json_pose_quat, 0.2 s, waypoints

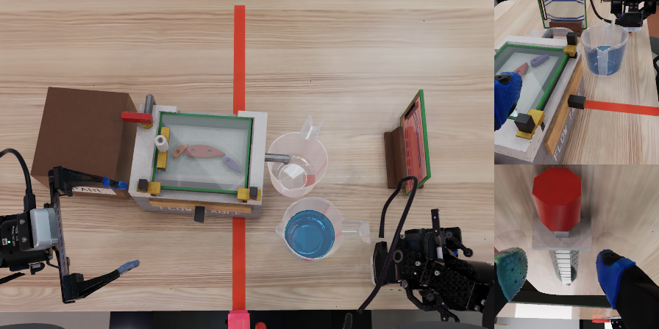R 136 -330 16, 0 -51 -86, 100 -1 0, 45. L 182 135 194, 18 -98 -10, -98 -17 -9, 94. Camera 44 -13 896, 29 0 -96, -1 -100 0
{"right": {"position": [0.136, -0.330, 0.016], "rotation": [0.186, 0.688, 0.677, -0.186], "gripper": 0.045}, "left": {"position": [0.182, 0.135, 0.194], "rotation": [0.405, 0.549, -0.501, 0.533], "gripper": 0.094}}

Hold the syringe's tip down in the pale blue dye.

{"right": {"position": [0.136, -0.331, 0.012], "rotation": [0.185, 0.688, 0.677, -0.185], "gripper": 0.038}, "left": {"rotation": [0.405, 0.548, -0.501, 0.533], "gripper": 0.095}}
